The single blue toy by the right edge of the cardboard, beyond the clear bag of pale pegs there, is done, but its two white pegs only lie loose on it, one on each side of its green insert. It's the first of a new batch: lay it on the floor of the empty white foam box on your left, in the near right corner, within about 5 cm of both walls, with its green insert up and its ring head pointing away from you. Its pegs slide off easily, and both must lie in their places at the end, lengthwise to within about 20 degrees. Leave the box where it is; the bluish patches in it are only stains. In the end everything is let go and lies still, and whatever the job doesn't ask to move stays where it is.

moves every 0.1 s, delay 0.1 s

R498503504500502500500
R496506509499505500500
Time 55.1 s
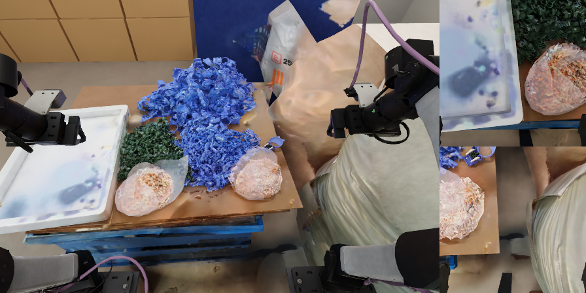C548 R581600350497589546600500505090 L403599344496588547600502504090

R493514520498511500500
R489522530498517500500
R493519526498516500500
R495519529499519500500
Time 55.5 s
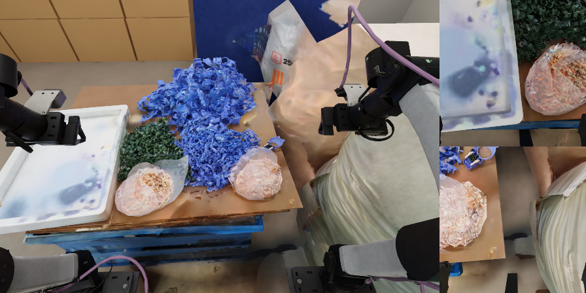C548 R576606356500591542600501497090 L403599344496588547600502504090

R496517532500522499500
R494515530501519499500
R492516533501521499495
R494514535502523499495
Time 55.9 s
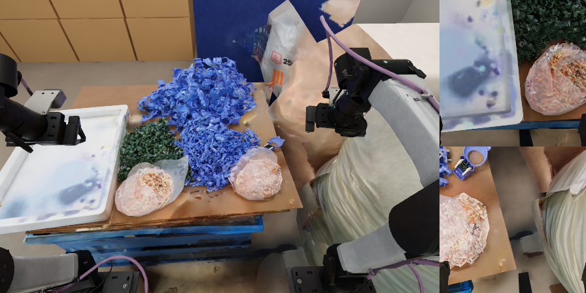C548 R574612363506592538598501482089 L403599344496588547600502504090

R494509532503521499500
R493512534503521499500
R493513535502523499500
R494510532503520499500
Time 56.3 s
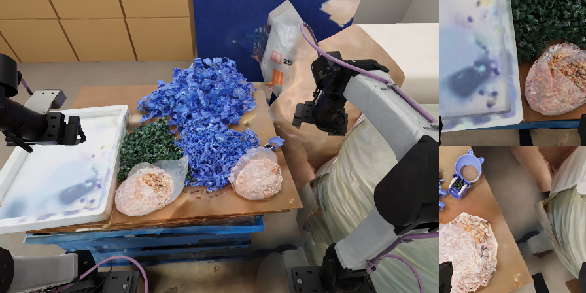C548 R570618372513593534594500465086 L403599344496588547600502504090

R493514533502521499500
R492516531501522500500
R493512529501520499500
R492517528500520499494
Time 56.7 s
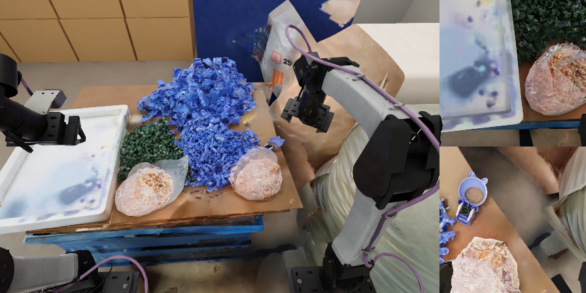C548 R567624383518593531586501448086 L403599344496588547600502504090

R493521525498521499494
R493519523498519499500
R494525522498518499500
R494529520497518498500
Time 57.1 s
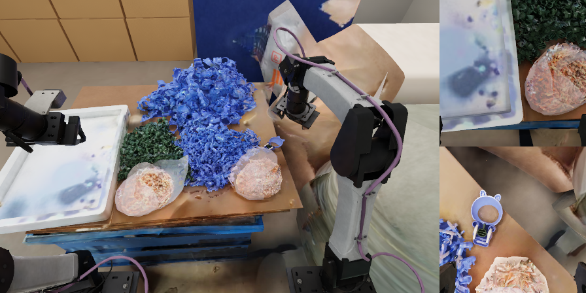C548 R563631394521594527575502434080 L403599344496588547600502504090

R495529519498517498500
R497530515498514498500
R499528508498510497500
R501522505499507497500
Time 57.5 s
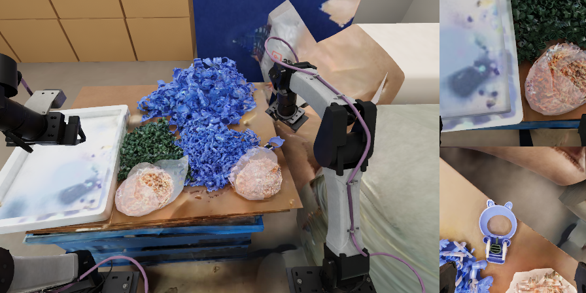C548 R561641400523595521565501424080 L403599344496588547600502504090

R501517507500505497500
R501515508500504497500
R501514506500503497500
R501513505500502497500
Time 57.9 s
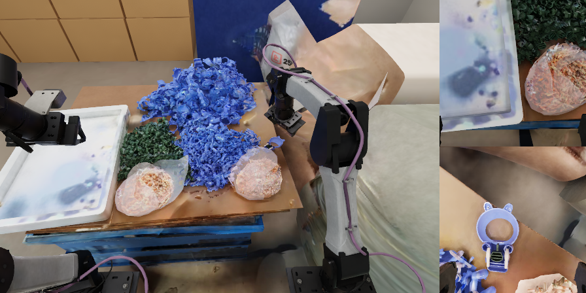C548 R560647402524595519561500421080 L403599344496588547600502504090

R502511503500501497500
R502512502500501497500
R503515500499501496500
R503516499498501496500
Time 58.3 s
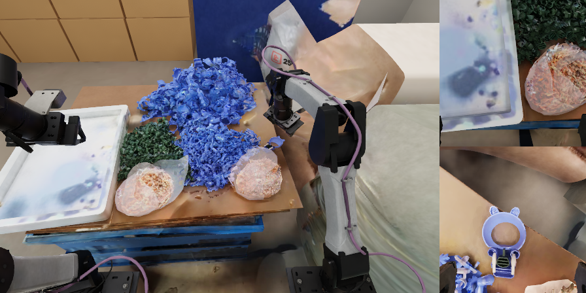C548 R560648403524595521561503421080 L403599344496588547600502504090

R503513499498501496500
R503511498498501496500
R503510497497501496500
R503510497497501496500
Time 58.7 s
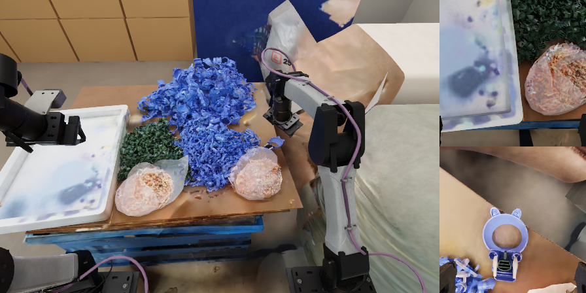C548 R560649404524595522561503421080 L403599344496588547600502504090

R503509496497501496500
R503508497497501496500
R503507497498501496500
R504507497498501496500
